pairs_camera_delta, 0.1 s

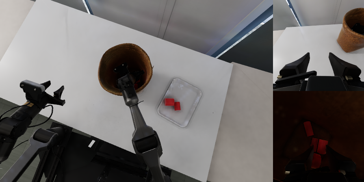R -24 -78 812, 11 -18 98, 85 -48 -19, 37. L -361 -23 614, 21 -64 74, 94 35 4, 62. Camera 843, 0 -20 -98

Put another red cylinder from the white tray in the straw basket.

R: position x=+0 y=-1 z=-5 rotation rx=+0.2 ry=-0.2 rz=+0.2 grip=+1 | L: grip=+1
